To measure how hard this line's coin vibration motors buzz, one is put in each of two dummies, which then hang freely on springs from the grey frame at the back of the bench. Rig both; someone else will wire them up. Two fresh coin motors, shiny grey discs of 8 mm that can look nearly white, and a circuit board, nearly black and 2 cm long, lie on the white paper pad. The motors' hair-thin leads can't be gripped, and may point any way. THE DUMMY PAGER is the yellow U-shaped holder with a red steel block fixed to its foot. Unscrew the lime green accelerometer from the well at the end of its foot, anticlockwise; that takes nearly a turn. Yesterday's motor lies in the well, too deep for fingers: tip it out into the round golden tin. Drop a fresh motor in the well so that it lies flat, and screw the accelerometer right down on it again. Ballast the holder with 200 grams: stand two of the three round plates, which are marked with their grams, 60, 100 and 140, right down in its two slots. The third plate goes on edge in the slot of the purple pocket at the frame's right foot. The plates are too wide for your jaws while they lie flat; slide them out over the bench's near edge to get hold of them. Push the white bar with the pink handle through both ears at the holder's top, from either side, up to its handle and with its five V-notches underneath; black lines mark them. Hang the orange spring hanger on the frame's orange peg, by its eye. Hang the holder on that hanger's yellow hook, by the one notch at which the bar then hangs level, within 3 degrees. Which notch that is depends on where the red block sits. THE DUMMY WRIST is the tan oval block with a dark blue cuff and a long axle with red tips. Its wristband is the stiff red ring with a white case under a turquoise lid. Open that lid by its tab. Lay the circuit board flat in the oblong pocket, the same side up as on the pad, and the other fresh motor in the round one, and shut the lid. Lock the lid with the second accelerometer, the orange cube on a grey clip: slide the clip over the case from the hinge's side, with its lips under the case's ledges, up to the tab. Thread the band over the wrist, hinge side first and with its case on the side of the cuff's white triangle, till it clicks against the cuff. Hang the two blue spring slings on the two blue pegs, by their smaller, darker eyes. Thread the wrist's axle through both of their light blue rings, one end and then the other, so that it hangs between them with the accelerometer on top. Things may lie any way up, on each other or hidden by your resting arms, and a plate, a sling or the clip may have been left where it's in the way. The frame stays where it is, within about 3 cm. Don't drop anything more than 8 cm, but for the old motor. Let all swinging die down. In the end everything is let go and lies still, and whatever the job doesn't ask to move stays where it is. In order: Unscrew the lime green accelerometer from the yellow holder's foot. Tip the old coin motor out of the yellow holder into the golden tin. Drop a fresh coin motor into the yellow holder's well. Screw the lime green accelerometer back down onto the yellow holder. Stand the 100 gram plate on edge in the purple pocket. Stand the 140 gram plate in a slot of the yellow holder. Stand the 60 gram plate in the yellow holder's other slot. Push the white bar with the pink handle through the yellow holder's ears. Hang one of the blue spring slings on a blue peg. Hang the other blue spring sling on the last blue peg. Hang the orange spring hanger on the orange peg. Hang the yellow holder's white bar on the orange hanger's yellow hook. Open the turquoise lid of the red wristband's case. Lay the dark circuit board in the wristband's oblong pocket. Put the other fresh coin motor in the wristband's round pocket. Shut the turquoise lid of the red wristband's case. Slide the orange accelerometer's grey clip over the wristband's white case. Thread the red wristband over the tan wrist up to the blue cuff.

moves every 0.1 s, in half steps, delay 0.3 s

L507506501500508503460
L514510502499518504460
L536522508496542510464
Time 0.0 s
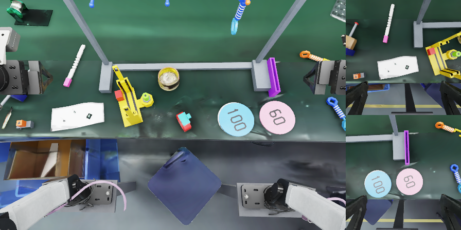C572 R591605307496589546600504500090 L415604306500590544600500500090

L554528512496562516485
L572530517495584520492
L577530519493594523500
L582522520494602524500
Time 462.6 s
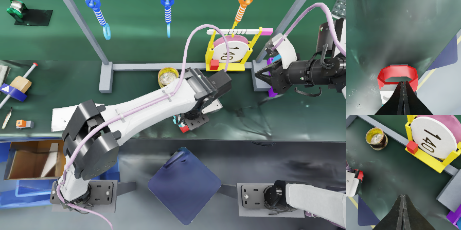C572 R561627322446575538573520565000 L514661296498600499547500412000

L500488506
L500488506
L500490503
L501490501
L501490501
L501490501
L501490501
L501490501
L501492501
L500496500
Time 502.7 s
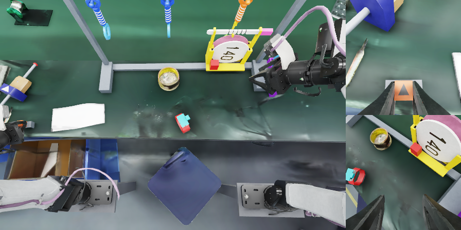C572 R559628321441573535566519572056 L362667294493575565599499513020

R380578444527412527500 L633456497496538502490
R383578447528414528500 L660472492496544499490
R387578448527414530500 L671480488494548497490
R397572449525414531500 L666484487494548497490
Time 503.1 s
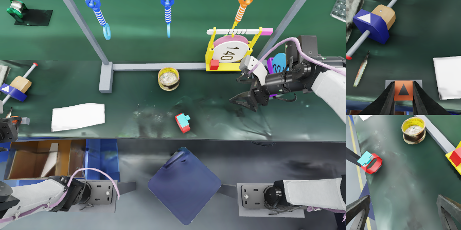C572 R545642314426566510531521593082 L369655295494574566600503506020

R407564453525412531500 L666484487496546499490
R428538464524424530500 L662490486496544499490
R446520464520436526500 L658494485496542499490
R463510461509460519500 L648498484494536497490
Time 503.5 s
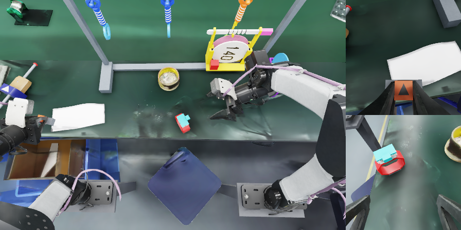C572 R527658306420557481486513598082 L396651294510575565598504480020

R469508460502476513500 L641502482494530497490
R476508464495488509500 L634504487494526497490
R479510470490494505500 L629504493496522499490
R488510475489498503500 L623502504500520500490
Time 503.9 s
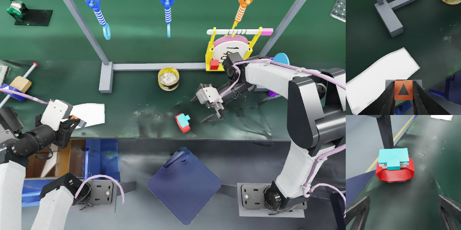C572 R518663304423553464456498590082 L425649292530574560587504451019

R492508479490500502500 L621502513504516501490
R496506480487500502500 L623500523510514498490
R498504482487500502500 L629498531513514495490
R496502483489500501500 L636496535515514492490
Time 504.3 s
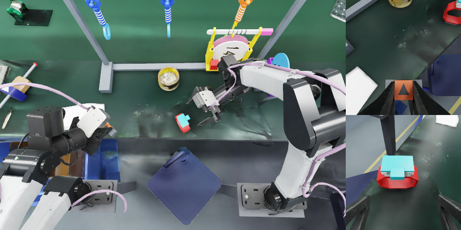C572 R516663302424552462453495588082 L451651287546576546571500430020

R496504483489500501500 L645492540518516489490
R499504483489500501500 L648480546522518485490
R499504486490500499500 L651470551525518479490
R501502490491500498500 L633452562527510476490
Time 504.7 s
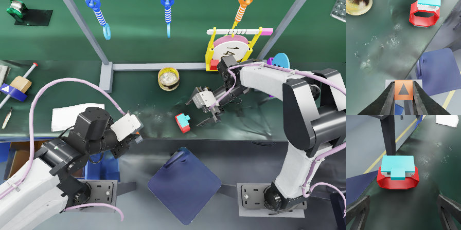C572 R515663301423552462453495588082 L472658283552580532556496417020

R501500493 L610452563525504479490
R501498496 L576452559522496482490
L558456553519494485490
L536462541515494489490
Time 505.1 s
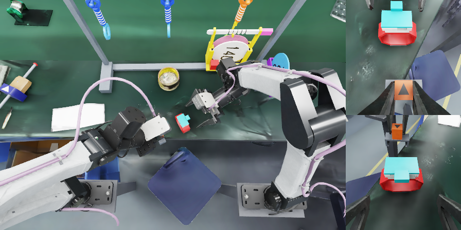C572 R515664300423550460453498588082 L491662284557578525545496411020

L528468534515494492490
L521470530514496494490
L520472529514496494490
L520472529512496492490
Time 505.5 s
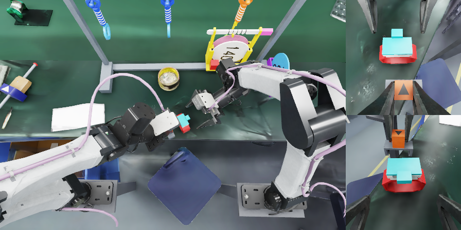C572 R515664299423550459453500588082 L497660287560575527545497411020

L518472528512496492490
L517476523511496494490
L512484516508498497490
L506492508
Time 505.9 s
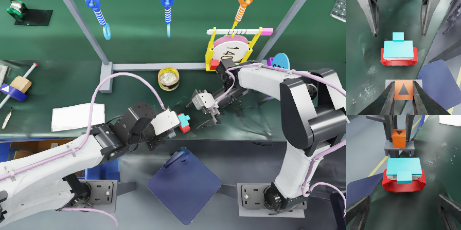C572 R515664299424550459453500588082 L498659288560574528545498411020

hold
hold
hold
R494504500
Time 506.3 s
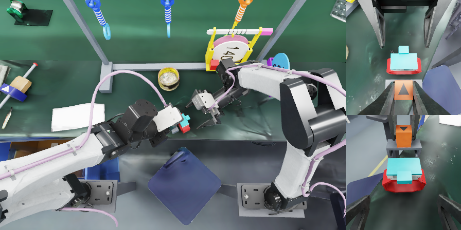C572 R515664299424550459453500588082 L500656291562572532546500411020

R489506498500500503500
R483508495
R480512492499498504500
R478514491
R481516488
R483514489
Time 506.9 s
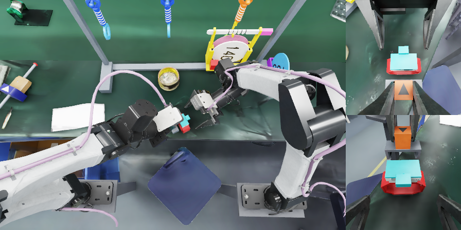C572 R514664299424550459453500588082 L500656291562572532546500411020

R484514491
R485514492
R485514492
R485514489
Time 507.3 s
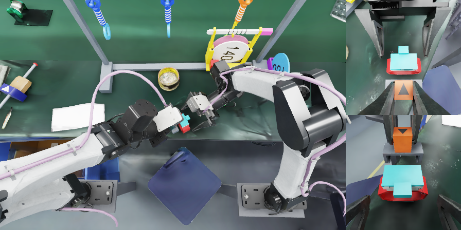C572 R511666297424549458452500588082 L500656291562572532546500411020

R484514491
R484514491
R484512494
R485512492
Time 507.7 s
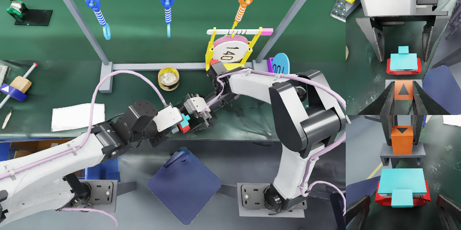C572 R509667296424549458452501588082 L500656291562572532546500411020

R488512492
R491510495
R496508496
R497506497
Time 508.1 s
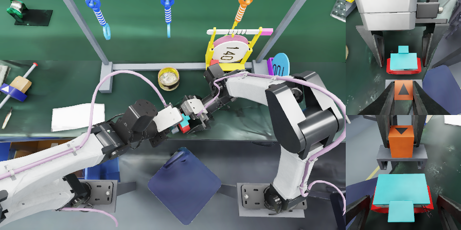C572 R507668295424549458452501588082 L500656291562572532546500411020

R498506496
R500506494
R500506494
R498504496
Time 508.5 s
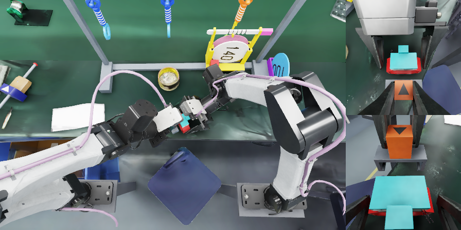C572 R506669295424549458452500588082 L500656291562572532546500411020

hold
hold
R500500500499500501494
R501502499500500500494
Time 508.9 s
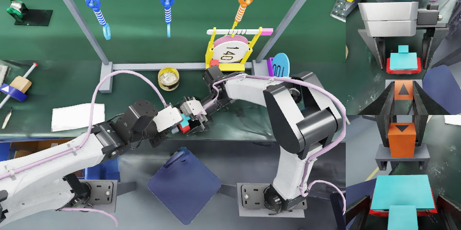C572 R506669295423549458452500588082 L500656291562572532546500411020

R501502499500500500488
R501500499500500500488
R501498501500500500488
R500498503500500500488
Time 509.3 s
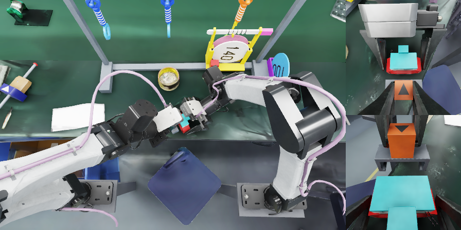C572 R506669294423548458452500588075 L500656291562572532546500411020

R501498501500500500488
R501498501500500500494
R501498501500500500494
R501498501500500500494
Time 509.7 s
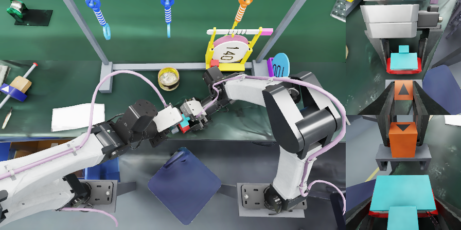C572 R506670294423548458452500588065 L500656291562572532546500411020

R500498500500500500504
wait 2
L503500503
L506498503499498501490
L510498504
L513498507496498502490
L512504508494498503490
L510508507493498505490
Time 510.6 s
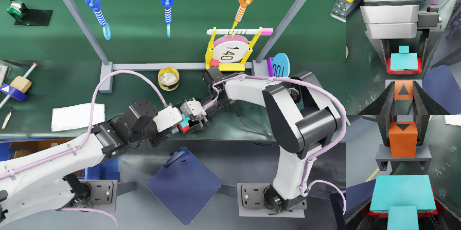C572 R506670294423548458452501588065 L501656291562572532546501411020

L509508505493498505490
L509508502493498505490
L504506501494498503490
L501508499494498503490
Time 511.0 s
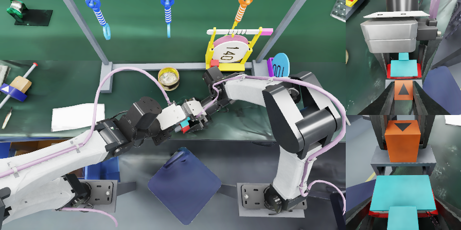C572 R506670294423548458452501588065 L503655292561572532545501411020

L500508500
L500508500
L501506501
L500506500
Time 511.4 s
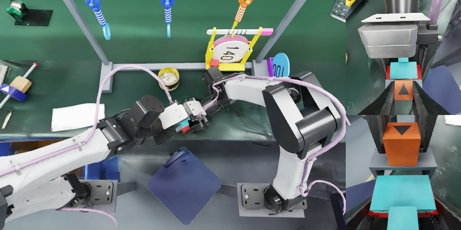C572 R506670294423548458452501588065 L504655292560574531545500411020

hold
hold
hold
hold
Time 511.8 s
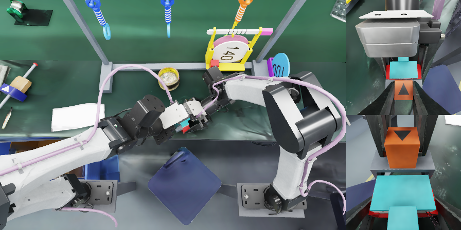C572 R506670294423548458452501588065 L504656292560574530546499411020

L501500501
L503500503
L503500503501498499490
L504500501
L504498501
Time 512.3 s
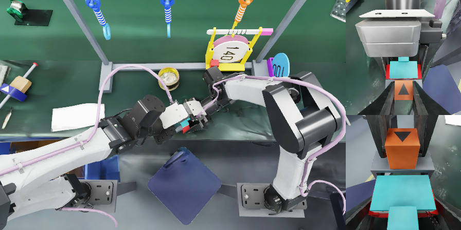C572 R506670294423548458452501588065 L504656292559575530546499411020

L506498503
L504498504
L504496504
L504494504
